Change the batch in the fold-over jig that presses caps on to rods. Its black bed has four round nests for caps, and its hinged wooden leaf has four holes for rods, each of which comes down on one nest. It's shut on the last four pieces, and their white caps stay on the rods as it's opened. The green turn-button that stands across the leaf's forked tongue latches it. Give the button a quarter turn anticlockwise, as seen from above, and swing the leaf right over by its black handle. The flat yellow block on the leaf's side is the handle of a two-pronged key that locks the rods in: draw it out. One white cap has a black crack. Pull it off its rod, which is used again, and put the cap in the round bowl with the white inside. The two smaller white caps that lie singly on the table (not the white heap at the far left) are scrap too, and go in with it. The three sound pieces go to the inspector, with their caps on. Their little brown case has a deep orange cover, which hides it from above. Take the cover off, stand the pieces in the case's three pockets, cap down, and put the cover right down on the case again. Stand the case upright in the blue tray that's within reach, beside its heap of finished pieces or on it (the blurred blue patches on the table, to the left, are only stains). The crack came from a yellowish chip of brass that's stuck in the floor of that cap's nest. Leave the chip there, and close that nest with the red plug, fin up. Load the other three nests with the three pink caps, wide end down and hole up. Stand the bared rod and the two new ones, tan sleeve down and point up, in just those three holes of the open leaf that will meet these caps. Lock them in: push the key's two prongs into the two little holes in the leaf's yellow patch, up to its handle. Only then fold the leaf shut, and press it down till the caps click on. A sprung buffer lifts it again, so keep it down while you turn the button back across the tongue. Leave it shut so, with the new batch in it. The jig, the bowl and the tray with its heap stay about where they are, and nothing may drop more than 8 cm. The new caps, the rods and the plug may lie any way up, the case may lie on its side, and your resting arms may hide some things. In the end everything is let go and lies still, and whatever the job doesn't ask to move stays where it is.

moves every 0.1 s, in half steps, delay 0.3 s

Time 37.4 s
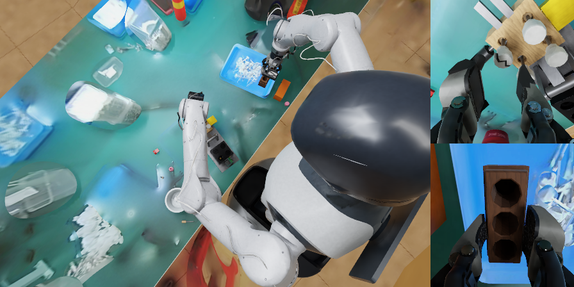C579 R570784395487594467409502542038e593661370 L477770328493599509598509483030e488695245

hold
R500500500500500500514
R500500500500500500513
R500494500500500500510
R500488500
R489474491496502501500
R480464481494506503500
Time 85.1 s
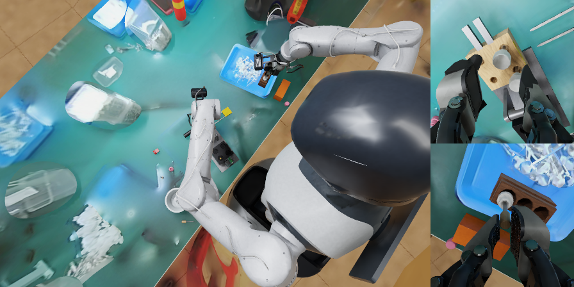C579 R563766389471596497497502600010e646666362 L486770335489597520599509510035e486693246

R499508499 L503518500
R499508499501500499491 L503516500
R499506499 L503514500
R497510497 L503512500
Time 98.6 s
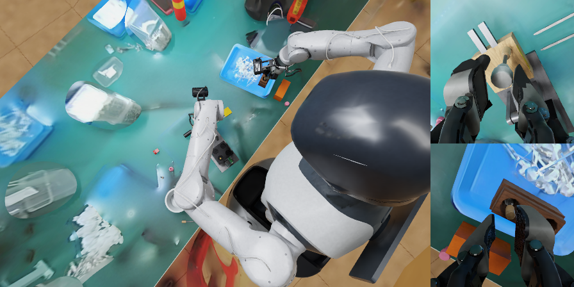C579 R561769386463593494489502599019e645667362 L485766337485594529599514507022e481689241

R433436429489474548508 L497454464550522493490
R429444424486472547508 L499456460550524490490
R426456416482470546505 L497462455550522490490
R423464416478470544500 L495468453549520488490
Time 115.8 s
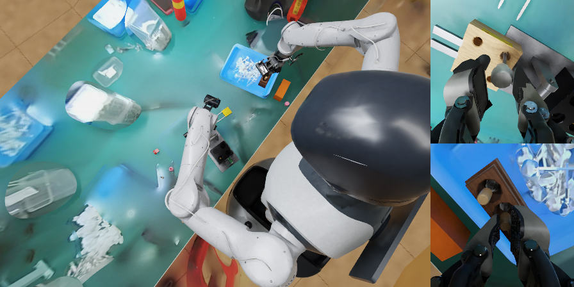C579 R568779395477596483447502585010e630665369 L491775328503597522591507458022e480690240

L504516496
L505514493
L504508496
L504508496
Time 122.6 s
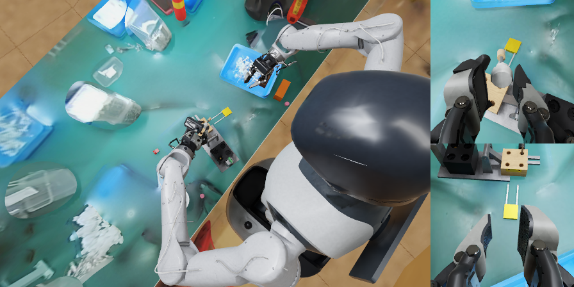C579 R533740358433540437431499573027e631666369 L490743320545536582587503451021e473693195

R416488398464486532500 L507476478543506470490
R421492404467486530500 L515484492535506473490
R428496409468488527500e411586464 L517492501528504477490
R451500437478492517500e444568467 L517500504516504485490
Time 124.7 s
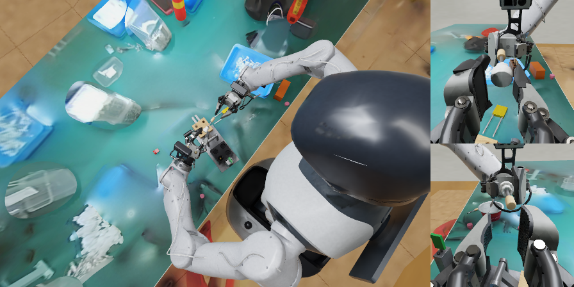C579 R503731323443479421419497559027e595690363 L492732313553472580584500445021e480703202

R485500481
R489502485
R495502494500500500474
R499502499500500500474
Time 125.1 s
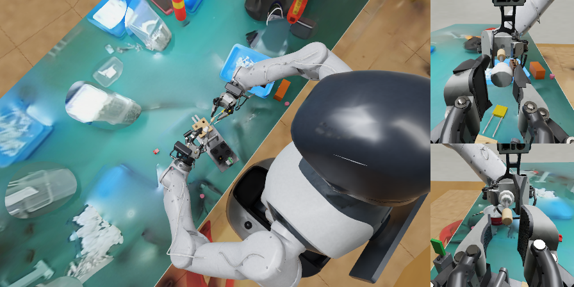C579 R499729320447478418416498554027e590690362 L492732313553472580584500445021e480703202

R500502500500500500486
R501500499500500500491
R501500499500500500491
R500500500500500500491
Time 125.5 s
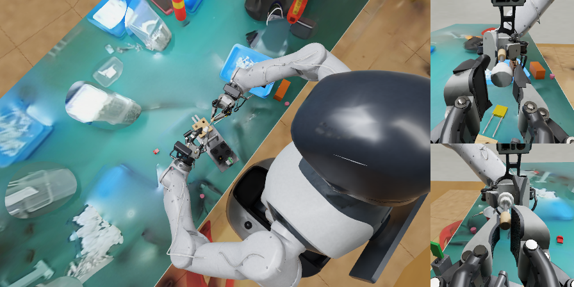C579 R498729319448478418416498554010e589690361 L492732313553472581584500445021e480703202

R501500499500502500491
R502502496500506500491
R502500496500508500491
R503500494500508500491
R502500496
R502500496
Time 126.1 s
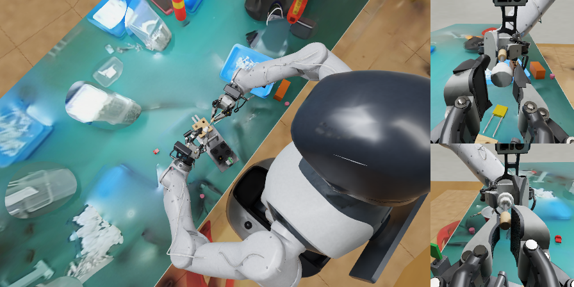C579 R498730318445479419417497556010e590690362 L492732313552473581584500445021e480703202

R502500496
hold
hold
hold
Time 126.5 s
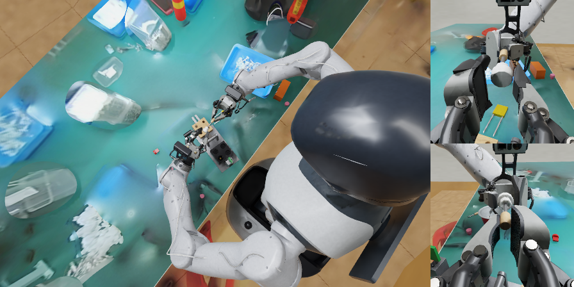C579 R498730318443479421419497559010e592690363 L492732313552473581584500445021e480703202

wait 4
L500500500500500500516
L500500500500500500516
L500500500500500500511
hold
hold
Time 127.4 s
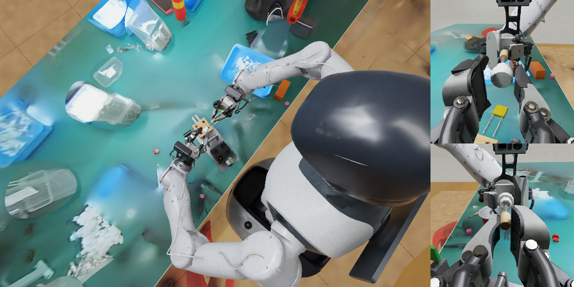C579 R498729317443478421419497559010e593690363 L492732313553472580584500445029e480703202

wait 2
R500500506 L495500494
R502500509 L491500490
R508498515 L479506486493498504500
R515496519501502499491 L472512484485498511500
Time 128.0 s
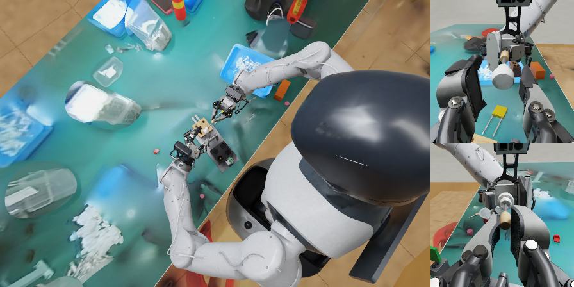C579 R498730317443478421419497559010e593690363 L492732313553472580584500445035e480703202

R528488537510504493491 L465522497474496519500
R541478552516506488491 L463530512465494524500
R557466578522510483491 L470534533459494529485e469458496
R571464590528512477491 L478540547455494530485e470460511
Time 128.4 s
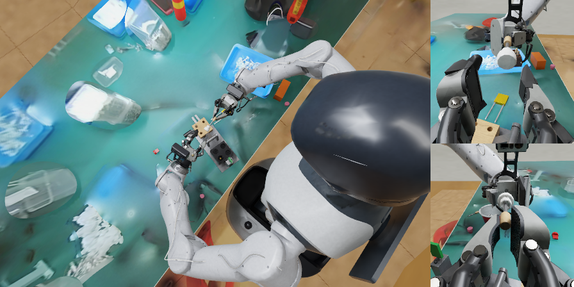C579 R501729320442482420419497559010e598686365 L487736311553487584585499447035e477699199

R579468599529512476491 L488544549455496530490
R583474600529512476491 L491548549453496529500
R586486603531514475491 L495550548452496527500
R584490605531514475491 L499550547455496528500
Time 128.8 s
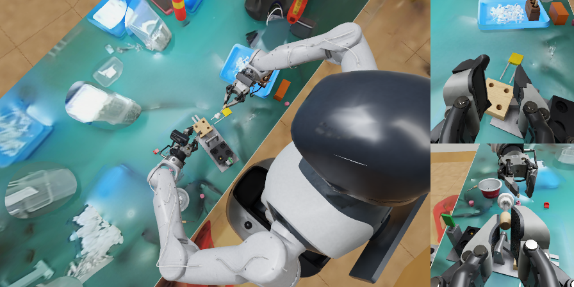C579 R512726334437504422422499563010e613675370 L481746318548522585587500451022e473693198

R581496602530514473491 L499554541453496526500
R582502599530514473491 L500558535451496526500
R583510598528512472491 L497562530452496527500
R586514603531512469491 L500564524452496525500
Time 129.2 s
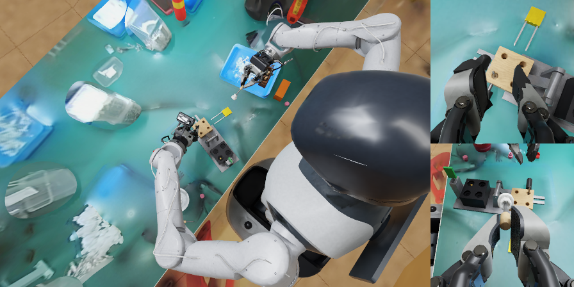C579 R529726354436534431427500568010e632664369 L479759326536560572589501454021e471690209

R587522610533514468491 L502550514464496517500
R584528607533514468491 L502534511475498512500
R576542593527512467491e490462498 L497520503487498506500
R574554587526512466491e474466504 L501504504e508508506
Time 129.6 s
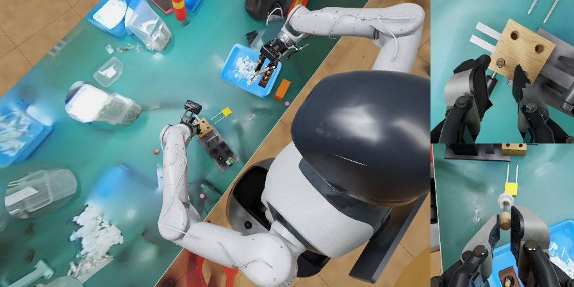C579 R546731372441560446433501574010e637652366 L478772330520586546590502457021e473689226

R567574577524510464491
R558584564523510466491
R546596542520510466491 L504502499
R537598529517510468491e430502518
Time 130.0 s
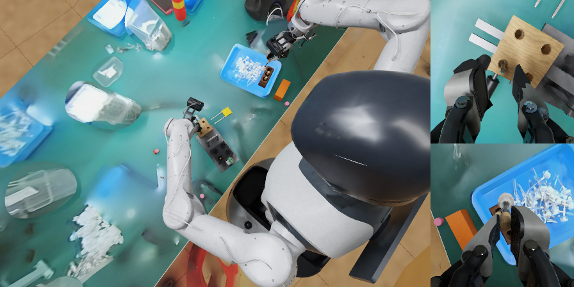C579 R562742392455582465440501580010e635645366 L477776330516591539591503458021e476690232

R525578513513506475491e437506514
R519558507509502481491
R507528502503500492491
R501508499
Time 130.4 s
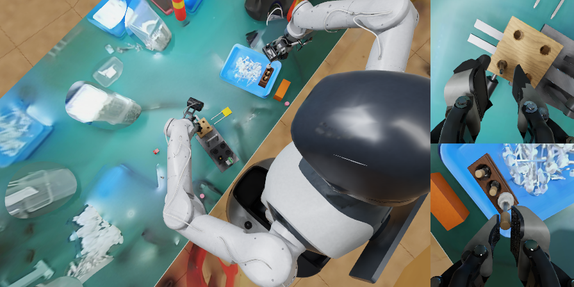C579 R570760401471594481447501585010e624644369 L477776330516590539591502458021e476690232

hold
hold
hold
R500502500499500499491 L500504500
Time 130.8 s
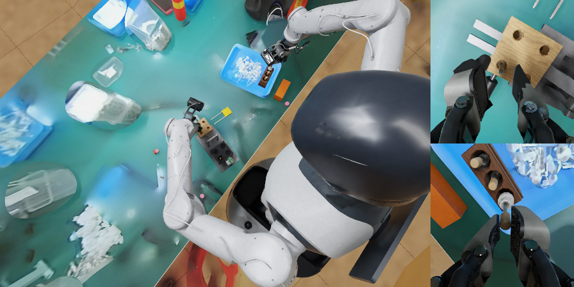C579 R572766402477596484447502585010e619645370 L478776330516590539591502458021e476690232

L500508500
R499504499500500497491 L500512500
R499506499 L500514500
R499508499 L501516499
R501508499500500497491 L501516499
R500510500e477500502 L501514499
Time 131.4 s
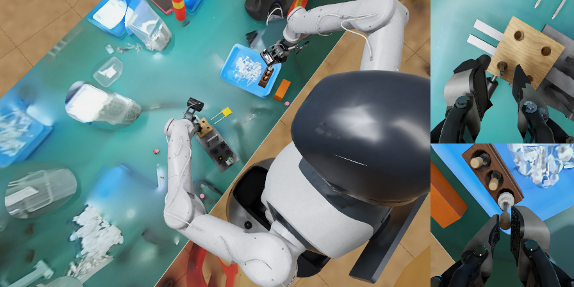C579 R572767402479596484447503585010e618645370 L477777331516590540591502458021e476691233

R500512500e477502502 L501512499
R504516502 L501512499
R503516500 L501514499
R500516500 L500514497
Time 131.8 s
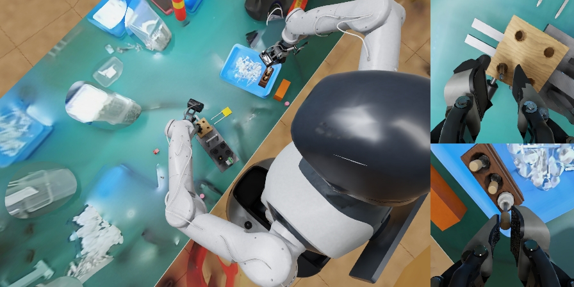C579 R571768401479596484447503585010e616646371 L477780330516590540591502458021e477692233

R503512500 L501510499
R503512500 L500508500
R501514501 L500506500
R501516501 L501506499
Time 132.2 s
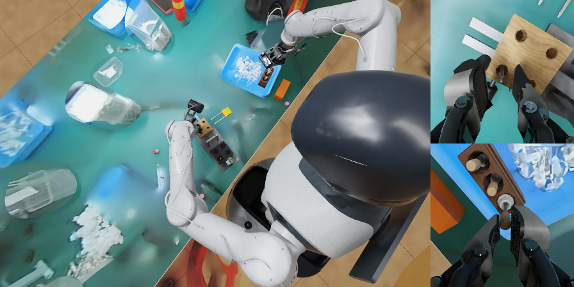C579 R571771401480597484447503585010e614647371 L477782330516590540591502458021e478692234

R501516499 L501506499
R501516499 L501506499
R501514501 L500506500
R501514501 L501506499
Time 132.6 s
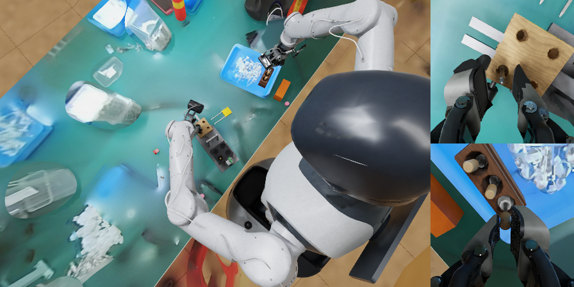C579 R571774401480597484447503585010e613649371 L477783330516590539591502458021e478693234

R501516501 L501504499
R500516500 L501504499
R501514501
R501508501
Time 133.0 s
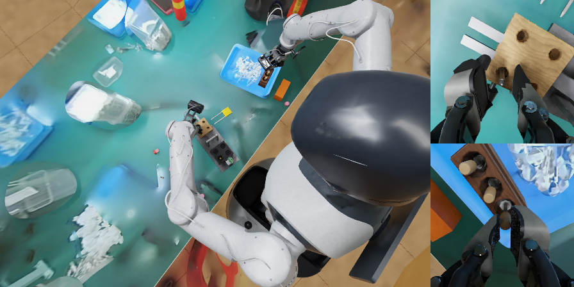C579 R571776402480597484447503585010e611651372 L477783330516590539591502458021e479693235

R500504500 L500502500500500500480
L500502500500500500480
L500502500500500500492
hold
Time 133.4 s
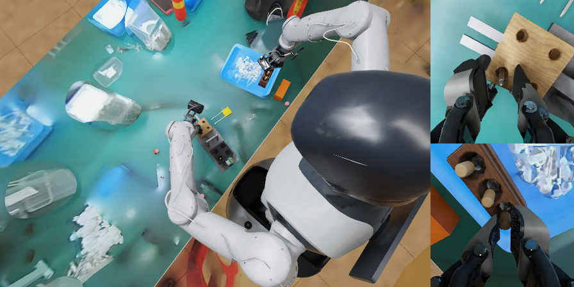C579 R571778402480597484447503585010e610653372 L477784330516590539591502458015e479693235

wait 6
R500500500500500500514 L500498500
R500500500500500500511 L500496500
R500494500500500500508 L500490500
R500488500 L499484501
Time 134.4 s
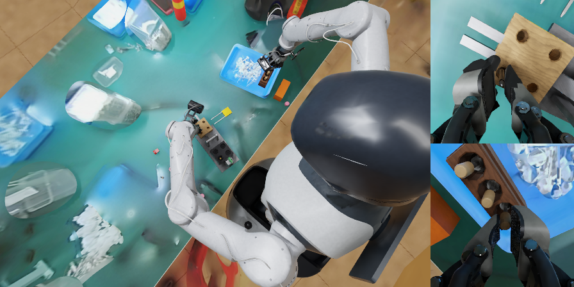C579 R571779402480597484447503585011e610653372 L477784330516590540591502458004e479693235

R509476486500492500500 L499476501
R521468473500484500500 L499474501
R538474444499470501540 L499472501
R551482422498458504540 L499474501
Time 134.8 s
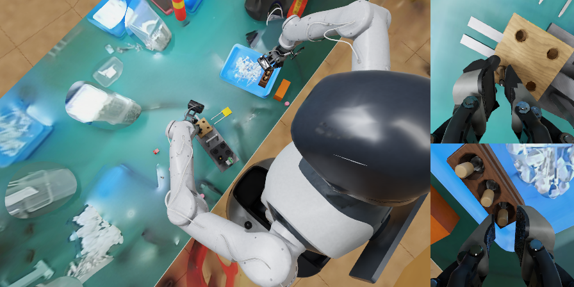C579 R572777401480597484446503584020e611651372 L478782330516591539591502458004e478692234

R558508409497456503529 L507470507500498500497
R557528411497454503510 L514466512500496500497
R546536426497462503500e527514497 L530470527503492500497
R534538445496472501500e515522502 L539478534503488500497
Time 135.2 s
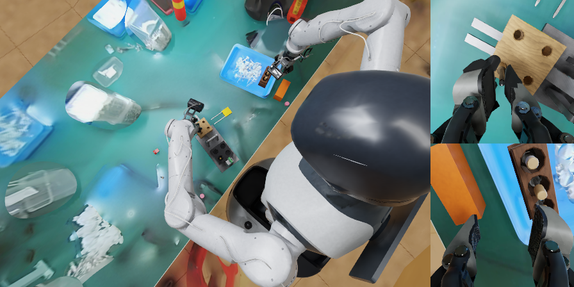C579 R581774390485597480426502568056e619645370 L478778330516591539591502459004e477691233

R514522471497486500500 L542496529501492499497
R505508487 L533512519
L512514508
L503508503
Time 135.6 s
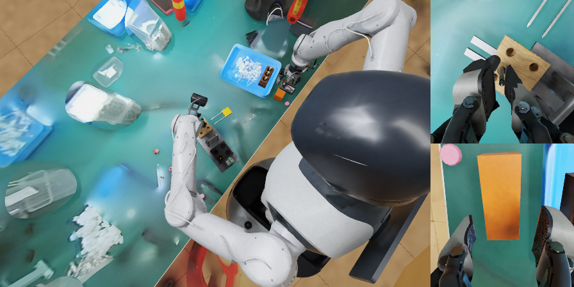C579 R590780378489597476412502547061e624646370 L484773335513590541594503465004e477691234

L499502499
hold
hold
hold
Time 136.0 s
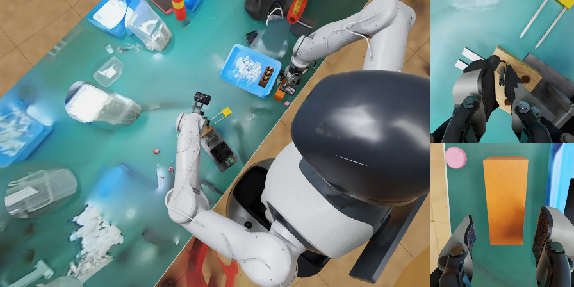C579 R590781377490596476411502546061e623647370 L486775337513590541594502466004e479692236

hold
R499506499
R499510499 L500502500
R500516500 L500506500
R499518501 L500508500
R500520500 L501510499499498499497
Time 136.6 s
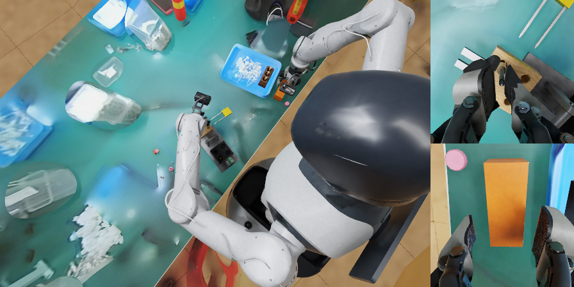C579 R590781377490596475411503546061e623648370 L486775337513590541594502466004e479692236

R500516500 L501506499
R501516501 L503510500
R500514503 L501514501
R500514503 L501518501
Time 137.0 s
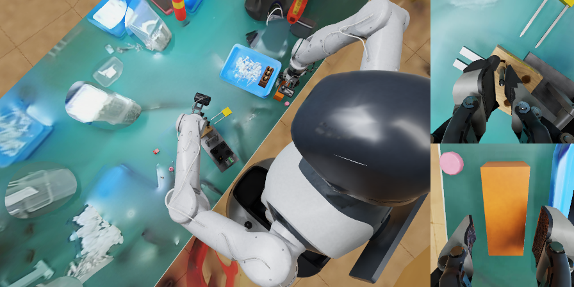C579 R590785376490596475411503546061e621650371 L486777336513590541594502466004e480693236

R499512501 L501516499
R500508500 L501514499
R500504500 L501514499
R500504503 L501514499
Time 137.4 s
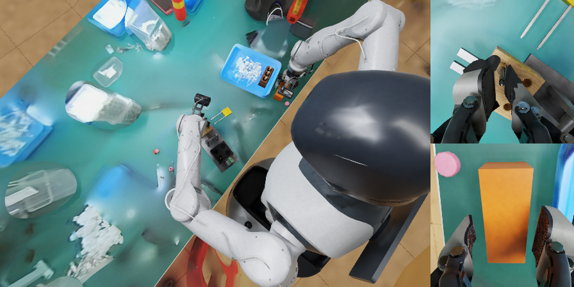C579 R590788376490596476411503546061e620652371 L486779337513590541594502467004e481694237

R498502504500500503470 L501510499
R499500501500500503470 L501506499
R500500503500502500481
R501500501500502500487
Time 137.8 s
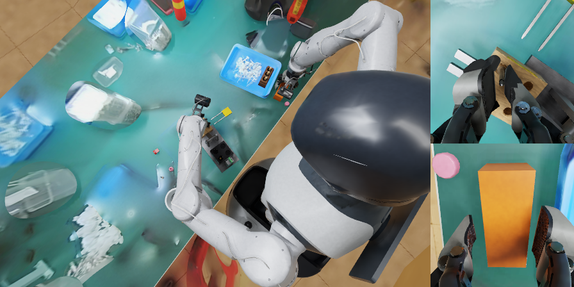C579 R590789376490596475411502546056e619653371 L486781337513590541594502467004e481694238

R501500501500500500487
R501500501500500500487
hold
hold
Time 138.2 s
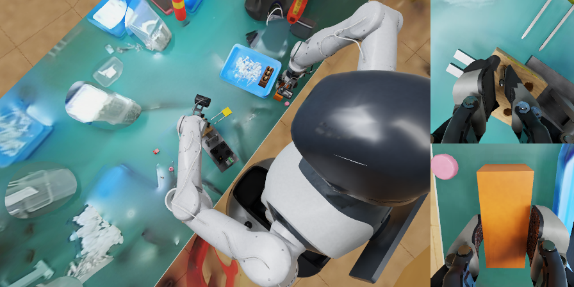C579 R589789376489596475411502546045e620653371 L486782337513590541594502467004e482694238

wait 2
R501494501 L500500500500500500514
R500488500 L500500500500500500513
R493464501 L499494501500500500509
R487444506 L497484503
R465424524 L490468495500498500500
R447410537501498501490 L481454488501494501500
R422420554 L462450464501490501500
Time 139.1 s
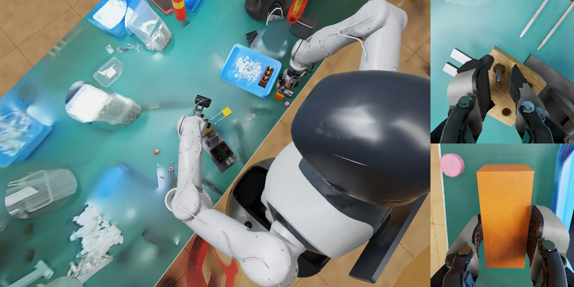C579 R589784376490596474411503546045e621650371 L487782336513591540594501466015e481694237

R409436566e453486502 L452452444503488500500
R401460576504496502490e430508506 L429464419501484501505
R399476576 L421476401501482501505
R418496564 L420488397500482500500e483498392
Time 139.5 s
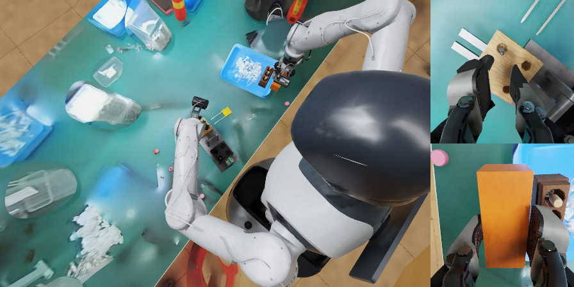C579 R579769384490596474411503546045e618642370 L483775330511591540596501471015e476693229

R435510553501496499490 L423494400501482499500e492498399
R467518532 L424498401503482500500
R485518519 L423500400501482501500
R498510507 L423502400500482500500
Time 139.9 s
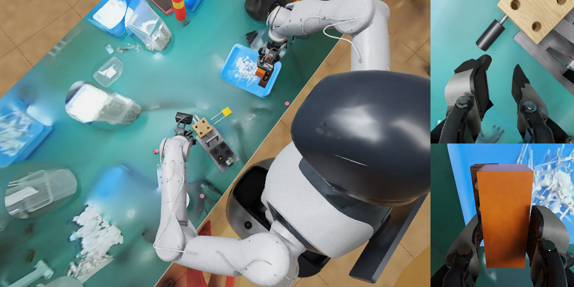C579 R560764398489596475410502544045e604646371 L467771310506591541598502482019e471690209

R499502501 L423506400500482500500
Re486494496 L423512400501482501500
Re483494496 L425518403500482500500e516492440
L435524416499484501500e518500457
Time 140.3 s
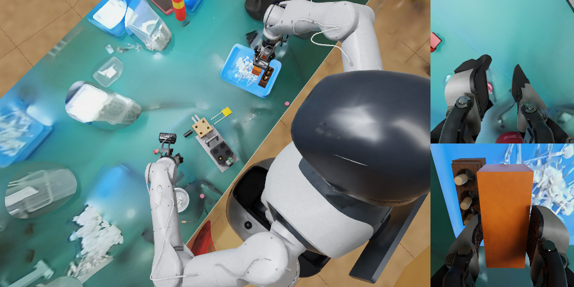C579 R558767401491596475410503543045e598651370 L452772290501591542600502494019e470687192

L444528432501484501500
L468520459500490500500
L481512476
L492500497
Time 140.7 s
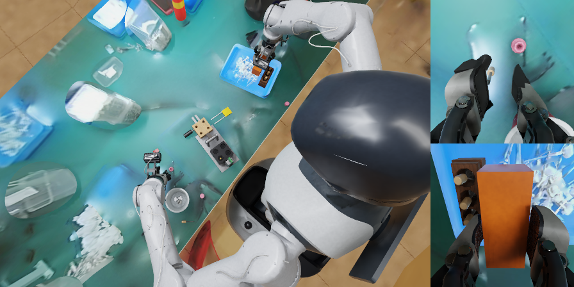C579 R558767401491596475410503543045e596650370 L439777272496591542600502506019e473684181

L494498500
L496496504
L496496504
L497496503
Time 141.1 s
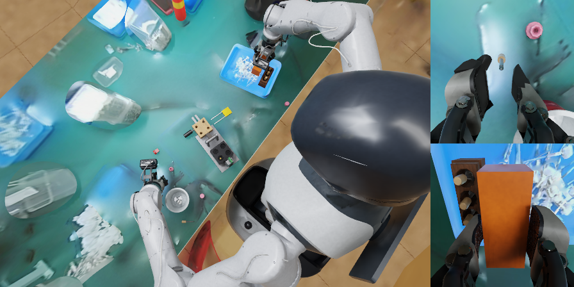C579 R558767401491596475410502543045e596650370 L436779267495591541600502509019e473684180

L497496503
L497496503
L497496503
L497496503
L497496503
L497496503
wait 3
R506500497 L499506501
R513500494 L500512503
R532500487 L503522503
R546500480 L506532503
R549500477501500501490 L506536500
R546500477 L506534497
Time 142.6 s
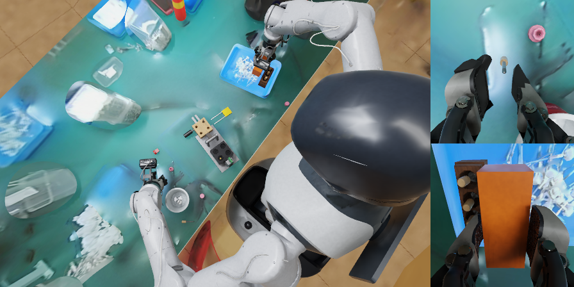C579 R559767400490596475410502543045e598648370 L435780268494591542600503509019e473685181

R531506483502500496490 L506524497
R515514489503500494490 L506518497
R500520492506500492490 L504510499
R498526491506500489490 L504506496
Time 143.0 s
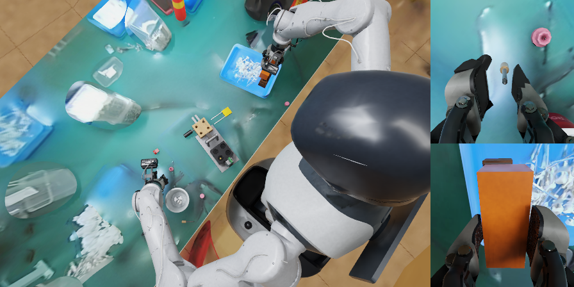C579 R568767395491597476410502543045e605644370 L435785268494591542600503509019e474688183

R495522491503498492490 L506506497500500500481
R499516496502498493490 L506506497500500500481
R500508500 L504506496499500499492
L504504496
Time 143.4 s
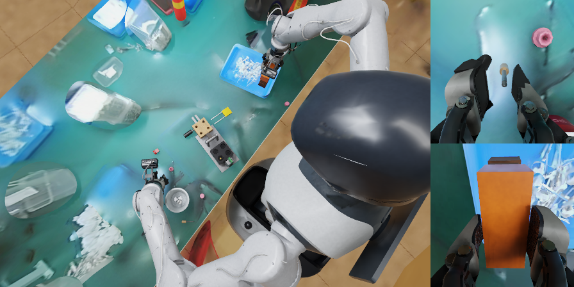C579 R569771394496598479410505543045e603645370 L435786269494591542600503509014e474688183

L504504496
L503504497
L503504497
L503504497
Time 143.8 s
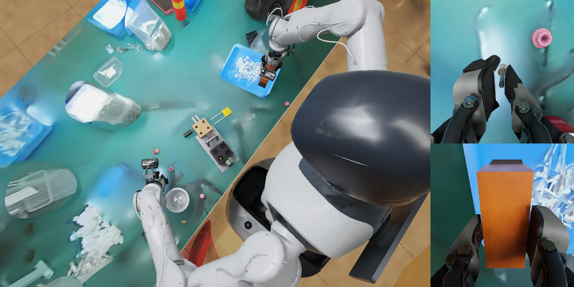C579 R569772394499598480410507543045e601646370 L435786269494590542600502509004e474688183

L503504497
L503504497
L503504497
L503504497
R500502500 L503504497
R500504500 L503504497
R501508501 L503504497
R501510501 L503504497
R503510503498500504490 L503504497
R503510503497500506490 L503504497
R507512505495500507490 L503504497
R506514503495500510490 L503504497
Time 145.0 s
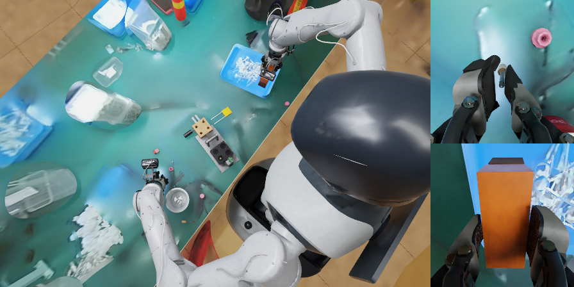C579 R569774394498598480410507543045e601647371 L435786269494591542600502509004e474688183

R506514503497502508490 L503504497
R504514502497502506490 L503504497
R503514500496500504490 L503504497
R503510500 L503504497
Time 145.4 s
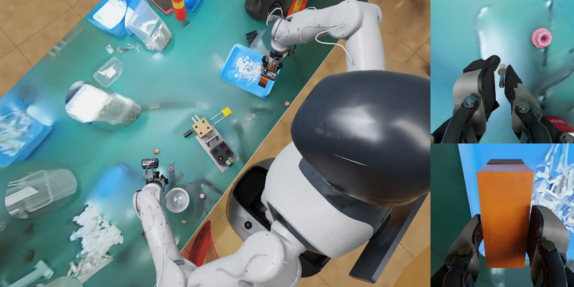C579 R569776395493597477409503542045e602650371 L435786269494591542600502509004e474688183

R503506500 L503504497
L503504497
L503504497
L503504497
